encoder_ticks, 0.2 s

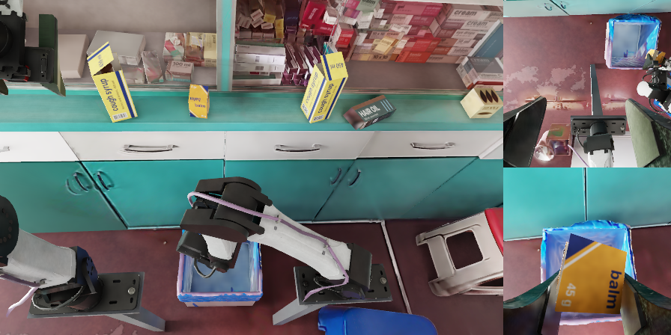R joints 71 155 54 32 56 65, 224 -2 696, 85 -8 -52, -9 -100 1, 53. L joints 10 85 111 -88 6 10, 271 309 1220, 48 -2 -88, -2 -100 1, 87. Camera -119 6 1611, 51 -11 -85, -5 -99 9
2853,3817,2664,2414,2685,2783,53,2167,3018,3312,1045,2116,2163,87

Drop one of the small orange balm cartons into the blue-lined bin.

2865,3903,2691,2458,2725,2811,66,2167,3018,3312,1045,2116,2163,87
